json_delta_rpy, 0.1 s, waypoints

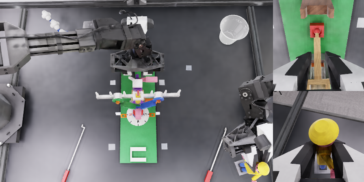R -162 -304 146, -83 -23 -51, -26 97 0, 18. L 104 -4 91, -11 -1 -99, -1 -100 1, 19. Camera -156 -7 800, 29 1 -96, -1 -100 -1

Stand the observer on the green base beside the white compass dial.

{"right": {"position": {"x": 1.6, "y": 37.5, "z": -4.7}, "rotation": {"roll": 0.3, "pitch": -5.5, "yaw": -13.1}, "grip": 0.00}, "left": {"position": {"x": 0.1, "y": 0.6, "z": -0.4}, "rotation": {"roll": 0.0, "pitch": -0.5, "yaw": 0.2}, "grip": 0.33}}
